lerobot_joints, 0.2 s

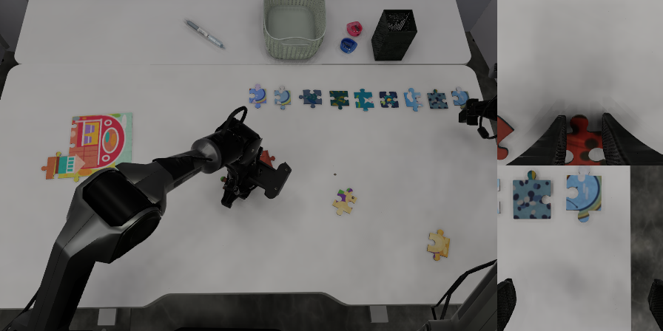R joints -28 136 -115 12 55 -35, 503 -528 81, 37 1 -93, 3 -100 0, 99. L joints -43 132 -96 -1 56 76, 336 4 13, -2 -6 -100, -90 44 -1, 24. Camera -5 0 863, 42 0 -91, 3 -100 2
{"right_j1.pos": -28.5, "right_j2.pos": 135.7, "right_j3.pos": -114.9, "right_j4.pos": 11.9, "right_j5.pos": 55.1, "right_j6.pos": -35.3, "right_grip.pos": 99, "left_j1.pos": -43.0, "left_j2.pos": 131.9, "left_j3.pos": -96.0, "left_j4.pos": -1.3, "left_j5.pos": 55.6, "left_j6.pos": 76.1, "left_grip.pos": 24}

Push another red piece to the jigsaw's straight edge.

{"right_j1.pos": -28.5, "right_j2.pos": 135.7, "right_j3.pos": -114.9, "right_j4.pos": 11.9, "right_j5.pos": 55.1, "right_j6.pos": -35.3, "right_grip.pos": 100, "left_j1.pos": -40.2, "left_j2.pos": 130.7, "left_j3.pos": -93.0, "left_j4.pos": -1.5, "left_j5.pos": 54.7, "left_j6.pos": 79.8, "left_grip.pos": 24}
